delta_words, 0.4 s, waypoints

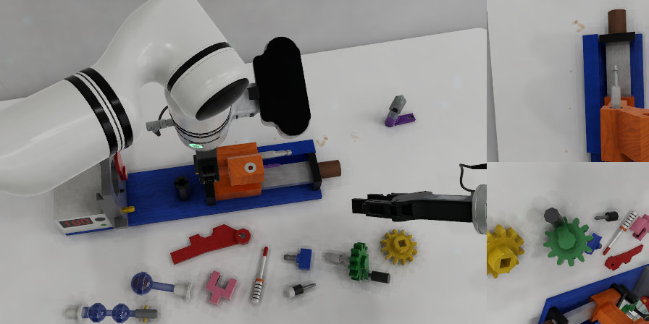R 165 652 273, -74 60 30, -67 -61 -43, 33. L -49 635 334, -5 97 26, 15 26 -95, 37. Camera 785, 0 89 46, 100 0 0

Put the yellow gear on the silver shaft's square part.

R right 62 down 21 near 25 tipaway 19 ccw 13 tipright 16 open 1 L right 0 tipaway 0 open 1
